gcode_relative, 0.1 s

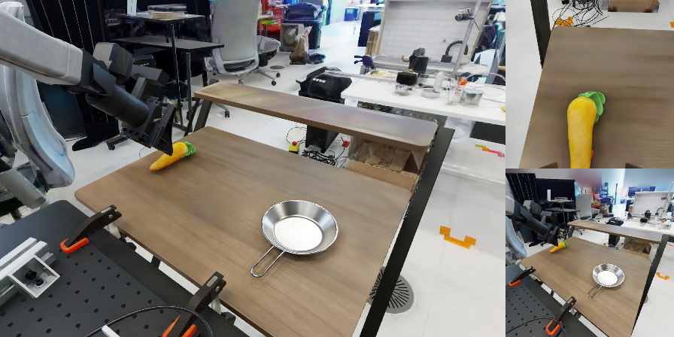R 530 239 65, 70 6 -71, 8 -100 0, 70. Camera 192 -316 394, 66 52 -54, 61 -79 -1

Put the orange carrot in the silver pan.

G91 G1 X0.8 Y2.2 Z-1.4 A0.0 B0.0 C0.0 S70.5
